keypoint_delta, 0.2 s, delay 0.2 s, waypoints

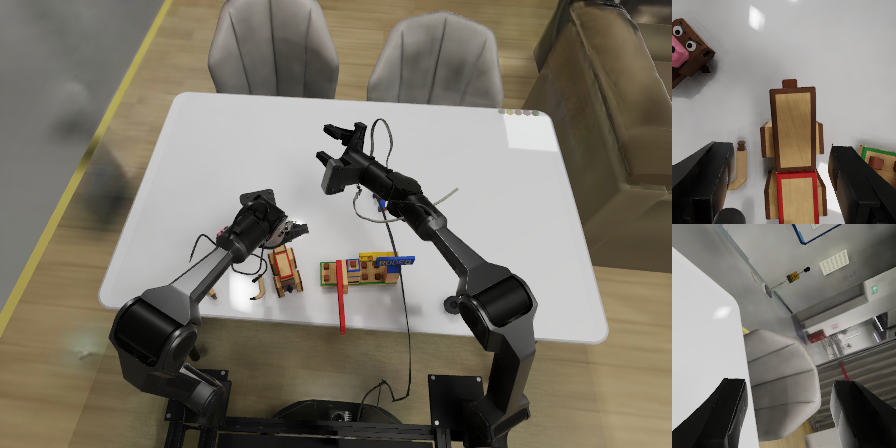R -19 656 584, -68 12 72, 28 -87 41, 45. L -143 809 435, -9 94 32, 98 3 19, 52. Camera 960, 0 86 51, 100 0 0

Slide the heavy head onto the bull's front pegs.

R468488498515503519549516531 L465447518516499499502494527
